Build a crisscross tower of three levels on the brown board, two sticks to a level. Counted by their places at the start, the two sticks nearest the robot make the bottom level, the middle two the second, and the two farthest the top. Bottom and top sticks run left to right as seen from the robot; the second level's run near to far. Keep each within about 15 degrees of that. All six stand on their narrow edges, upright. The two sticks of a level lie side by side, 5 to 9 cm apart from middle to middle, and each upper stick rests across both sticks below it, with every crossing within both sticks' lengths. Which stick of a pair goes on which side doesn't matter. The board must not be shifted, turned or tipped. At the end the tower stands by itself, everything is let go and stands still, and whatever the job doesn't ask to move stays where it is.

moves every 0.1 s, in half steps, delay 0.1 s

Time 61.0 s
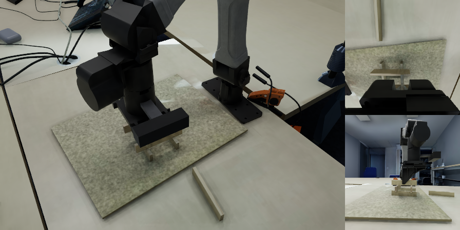C543 R477613353501600501413502452006

R505508504
R505508504
R505506504
hold
hold
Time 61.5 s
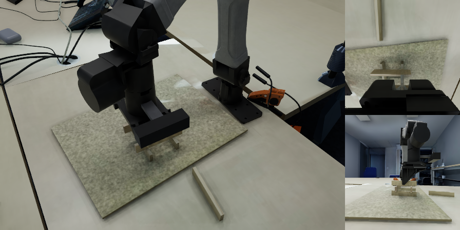C543 R478613354502600502413502452006

hold
R500504500
R500506500
R500506500
hold
R500504500500500500525
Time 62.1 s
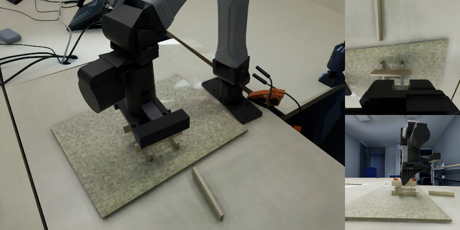C543 R478614354502600502413502452006

R500504500500500500525
R500504500500500500522
hold
hold
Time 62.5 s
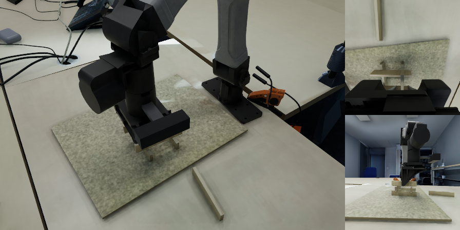C543 R478614354501600502413502452030

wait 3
R500488500
R500476500
R505442496
R509408492
R545404457499504502500
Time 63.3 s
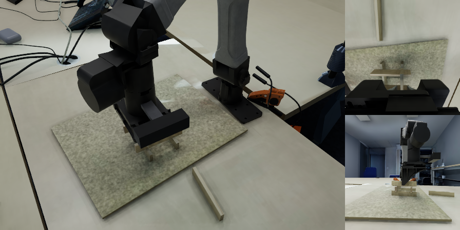C543 R477612353501600502413502452029

R589418429500506500500
R632446409502510497500
R644462406504516495500
R634484409504524495500
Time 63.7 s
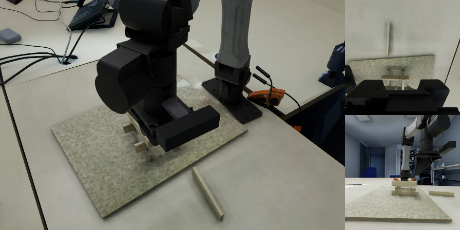C543 R489602339500600500415499448029

R626502410505528496500
R607532425504528498500
R589552439501526498500
R555560461497524500500
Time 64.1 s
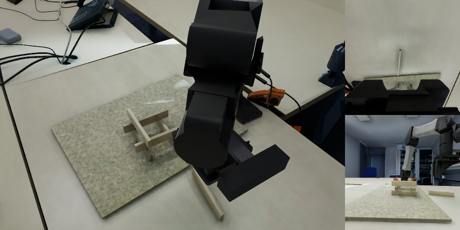C543 R508605325501600503413503451029

R530568470496520502500
R515556484496516502500
R509540484494512501500
R506518485493508502500
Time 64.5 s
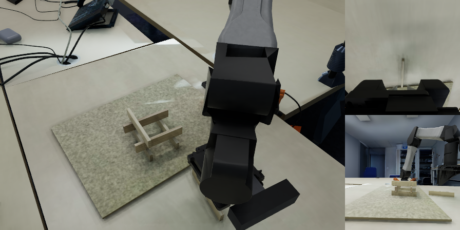C543 R513615322501600505409503458029

R505506486493506502500
R506502489496504502500
R506500495
R507500498
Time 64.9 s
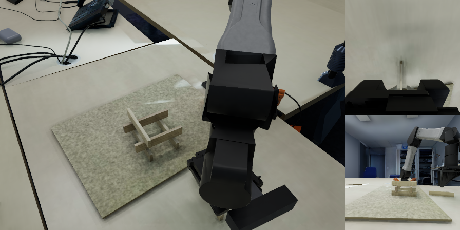C543 R513617321501600502409501459029

R508500499
R508500499
R506500499
hold
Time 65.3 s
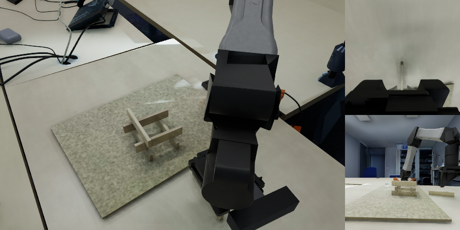C543 R513617320501600502408501460029

hold
hold
R500506500
R500512500
R499528502
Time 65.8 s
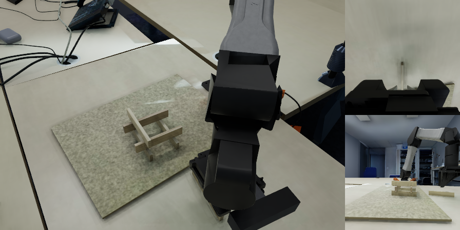C543 R514617320501600502408501461029

R500538500
R498546499
R498548493
R497540490
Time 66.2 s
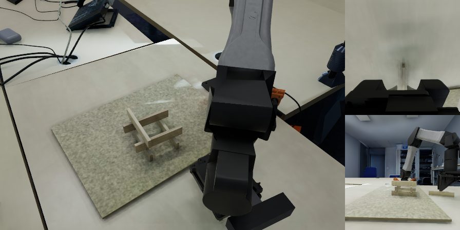C543 R514623322501600504408502461029

R497530488
R497516490
R497508490
R498504493
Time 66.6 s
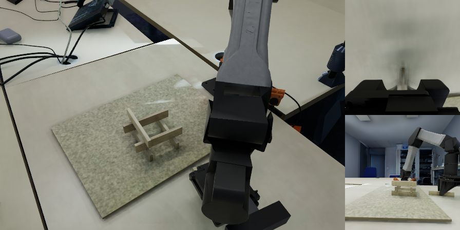C543 R514627321501600503408502461029

R498502496
hold
hold
R500502500500502500478
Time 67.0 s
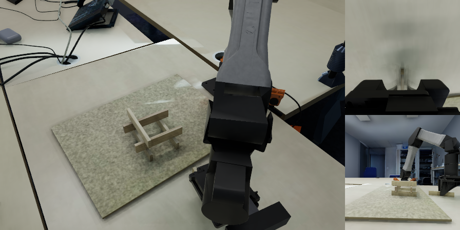C543 R514627321500600502408501461029

R500502500500502500478
R500500500500500500490
hold
hold
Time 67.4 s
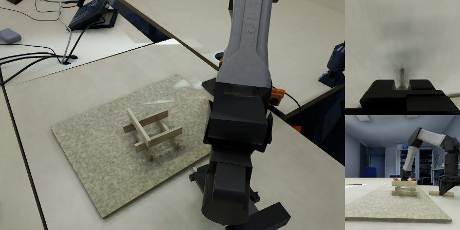C543 R514628321501600502408501461006

hold
R500490500500500500495
R500478500500500500495
R499444502500500500495
R499410502
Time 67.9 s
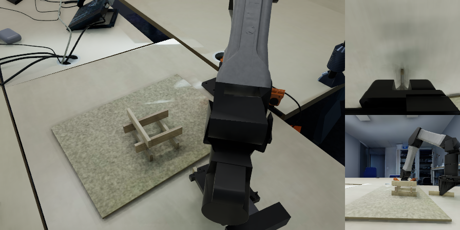C543 R514627321501600502408501461006

R485370524498498499495
R473344549497496500495
R452360599498492499495
R434384636500488500495
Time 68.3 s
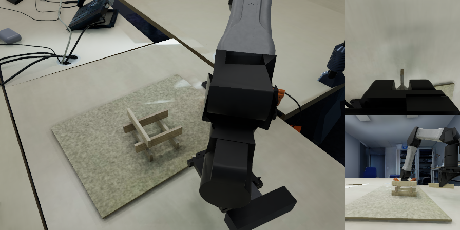C543 R512614322500600501408501461006

R426430660503484500495
R431466671508480499495
R441490651508478496495
R446498627504476498495
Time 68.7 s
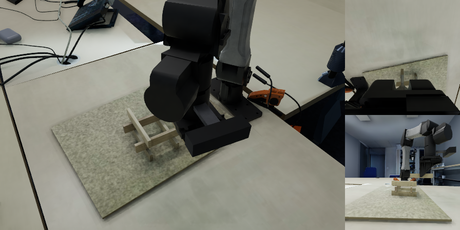C543 R500605345501600501407501462006

R458512589500476500495
R471522561498476503495
R479522527495480504495
R482516504491484506495
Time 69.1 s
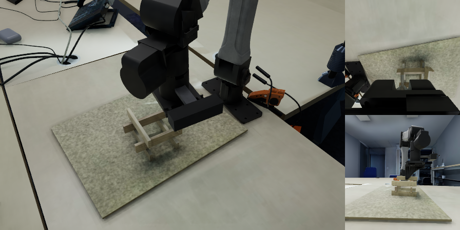C543 R495610362505600506410507458006

R482500491488488509495
R486494492490492507495
R488488496492494507495
R491486498494494505495
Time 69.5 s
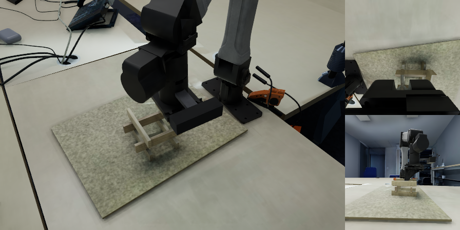C543 R494613361504600504411505454006

R493486500494494505495
R493486500494496505495
R494488501494496505495
R496490502
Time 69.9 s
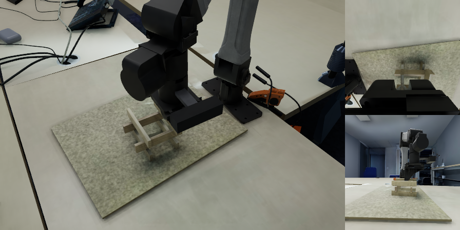C543 R493612361502600503412503453006

R499496502
hold
hold
hold
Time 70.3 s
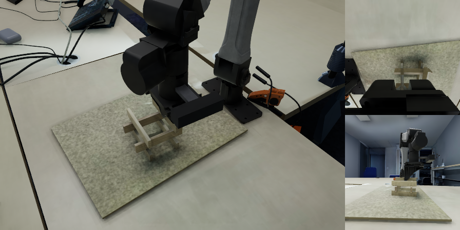C543 R492611361501600501412501452006

R502506501
R500510500
R500512500
R500512497
R498512496
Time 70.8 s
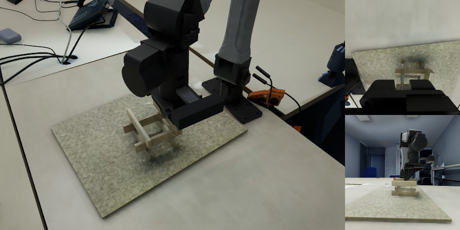C543 R493612362501600502412502452006

R498510496
R498508496
R498506499
R498504499
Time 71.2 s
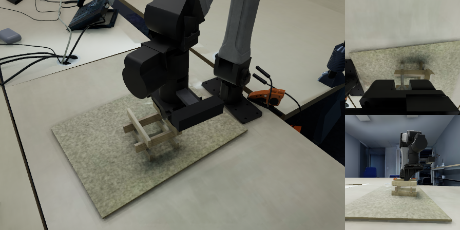C543 R493613361501600501412501452006

hold
hold
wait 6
R500502500501500498525
R501502498501500498525
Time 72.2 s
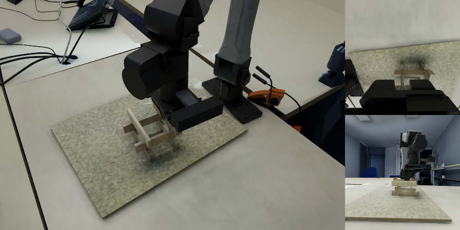C543 R492613361501600501412501452007

R501500498500500500522
hold
hold
hold
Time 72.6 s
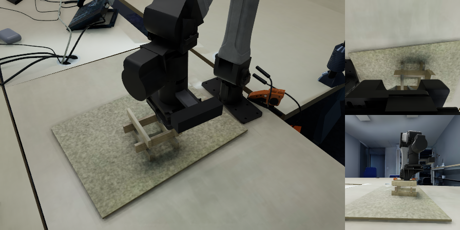C543 R492614361501600502412502452030

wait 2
R500484500
R500470500
R499430502
R501394506
R501384526
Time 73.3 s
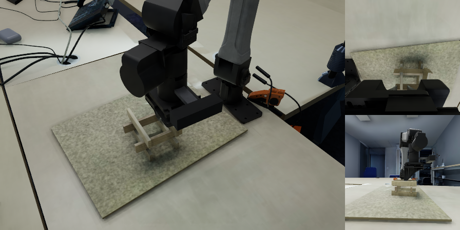C543 R491609360501600501412501452030

R507394550
R514424564508500493500
R519448557509498492500
R518468539508496493500
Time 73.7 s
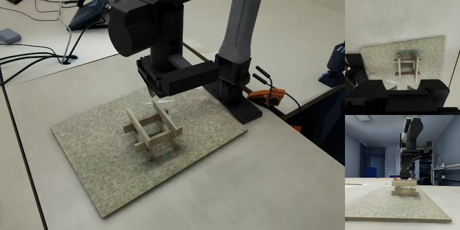C543 R489596364499600499411499454030

R515476524505496496500
R511478516
R507478510
R506478509
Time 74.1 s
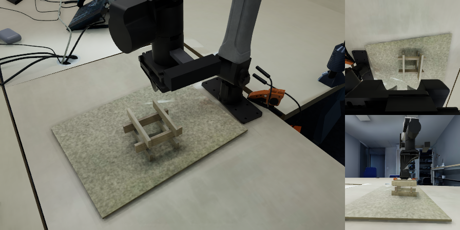C543 R491595367502600502412503453030

R504478508
R504482508
R502488507
R502496504
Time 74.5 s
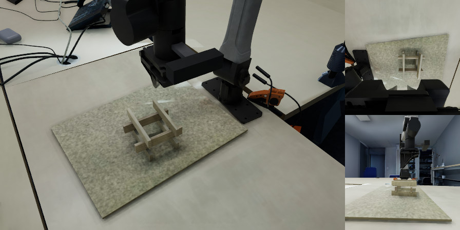C543 R491592367501600501412501452030

hold
hold
hold
hold
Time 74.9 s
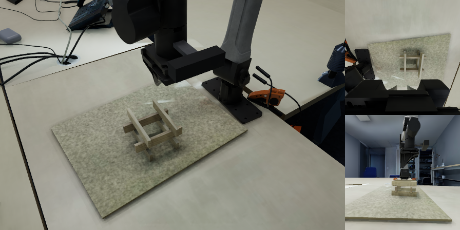C543 R492592368502600502412502452030

hold
hold
hold
hold
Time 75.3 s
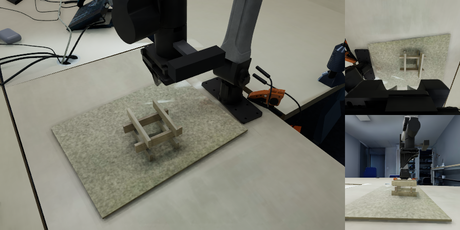C543 R492592368502600502412502452030

hold
hold
hold
hold
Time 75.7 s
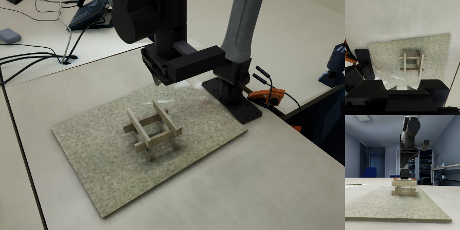C543 R492592368502600502412502452030

hold
hold
hold
hold
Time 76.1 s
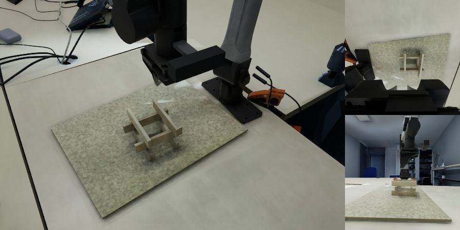C543 R492592368502600502412502452030

done
